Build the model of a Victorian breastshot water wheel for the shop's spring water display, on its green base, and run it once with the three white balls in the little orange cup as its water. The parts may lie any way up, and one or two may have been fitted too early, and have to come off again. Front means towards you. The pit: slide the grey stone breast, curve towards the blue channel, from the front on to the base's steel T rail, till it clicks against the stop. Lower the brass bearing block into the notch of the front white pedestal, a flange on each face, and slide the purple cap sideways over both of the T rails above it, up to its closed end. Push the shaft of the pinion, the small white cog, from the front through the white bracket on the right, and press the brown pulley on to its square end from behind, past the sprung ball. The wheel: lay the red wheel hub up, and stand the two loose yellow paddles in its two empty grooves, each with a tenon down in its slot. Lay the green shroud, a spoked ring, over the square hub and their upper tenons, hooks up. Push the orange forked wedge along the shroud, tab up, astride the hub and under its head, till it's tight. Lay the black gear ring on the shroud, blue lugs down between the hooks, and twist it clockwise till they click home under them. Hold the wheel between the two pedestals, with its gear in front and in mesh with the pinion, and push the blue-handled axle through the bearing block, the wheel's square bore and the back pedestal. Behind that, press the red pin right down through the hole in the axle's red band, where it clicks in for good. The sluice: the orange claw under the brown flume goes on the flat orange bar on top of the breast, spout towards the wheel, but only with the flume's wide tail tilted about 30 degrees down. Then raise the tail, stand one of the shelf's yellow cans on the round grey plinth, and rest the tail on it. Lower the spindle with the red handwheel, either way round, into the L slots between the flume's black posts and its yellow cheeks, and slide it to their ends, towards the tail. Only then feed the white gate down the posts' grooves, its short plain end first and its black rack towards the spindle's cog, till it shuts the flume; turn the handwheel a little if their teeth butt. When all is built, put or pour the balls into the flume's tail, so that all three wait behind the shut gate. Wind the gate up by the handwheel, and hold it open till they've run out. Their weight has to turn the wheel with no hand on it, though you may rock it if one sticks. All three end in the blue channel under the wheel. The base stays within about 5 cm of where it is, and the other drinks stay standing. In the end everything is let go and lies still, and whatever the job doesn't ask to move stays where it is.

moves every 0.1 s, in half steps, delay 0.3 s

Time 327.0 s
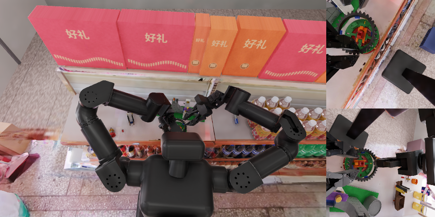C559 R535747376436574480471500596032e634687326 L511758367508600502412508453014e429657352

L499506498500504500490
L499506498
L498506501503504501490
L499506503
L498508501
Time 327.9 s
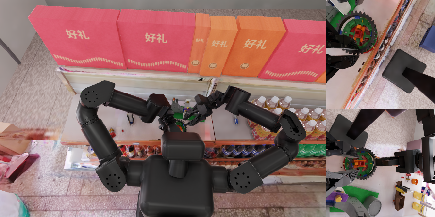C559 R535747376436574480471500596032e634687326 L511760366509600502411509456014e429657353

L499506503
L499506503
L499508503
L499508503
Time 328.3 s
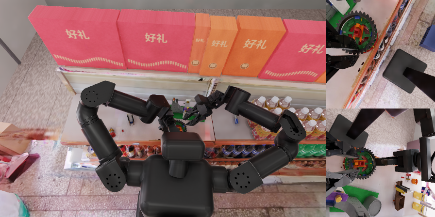C559 R535747376436574480471500596032e634687326 L511761366509600502410509457014e429658353

L499508503
L499506503
L501504502
L504502500
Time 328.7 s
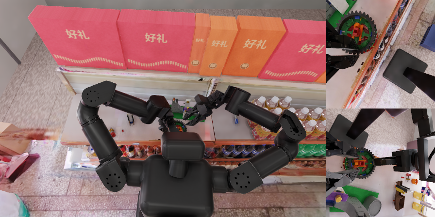C559 R535747376436574480471500596032e634687326 L511762366509600503410509457014e430658354

L506500498
L506500498
L505500497
L504500500
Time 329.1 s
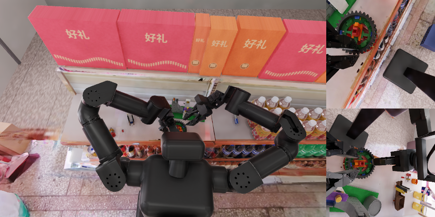C559 R535747376436574480471500596032e634687326 L511763366508600503410509457014e430658354

L505500504
L503500505
L503500505
L503500505
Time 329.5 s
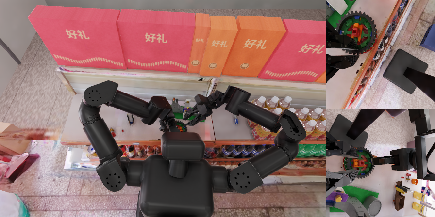C559 R535747376436574480471500596032e634687326 L512763366508600503410509457014e431658354

L503500505499502506490
L506500506498502511490
L508500505497500514490
L507500503498500511490
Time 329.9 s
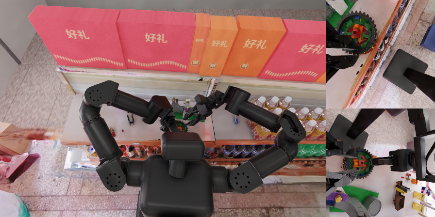C559 R535747376436574480471500596032e634687326 L512763366508600503410508457014e433658355

L504502502
L501504502
L501506502
L501508502
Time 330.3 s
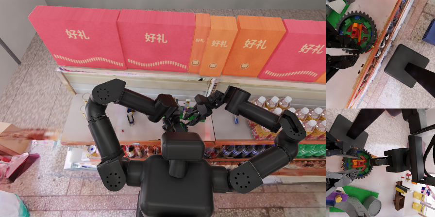C559 R535747376436574480471500596032e634687326 L513763367500600501409500458014e439657357

L501508502
L500500500
hold
L500498500
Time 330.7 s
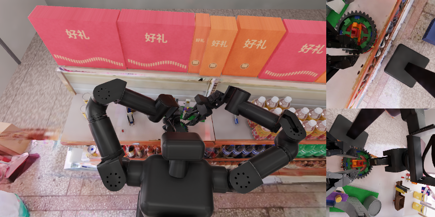C559 R535747376436574480471500596032e634687327 L514764367500600501409500458014e439658357

hold
R485524495e495512510
R454566484500498500500e485534526
R445576473e480542529
R468544475e489526516
R490512492
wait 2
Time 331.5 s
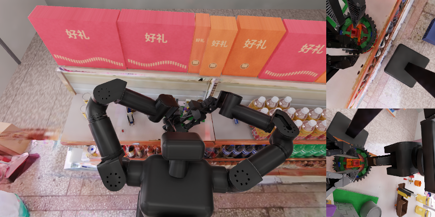C559 R528757373436574480470499595032e632692330 L514764367500600501409500458014e439658357

hold
R497504499
R494506499
R494508499
R495508496
R495508496
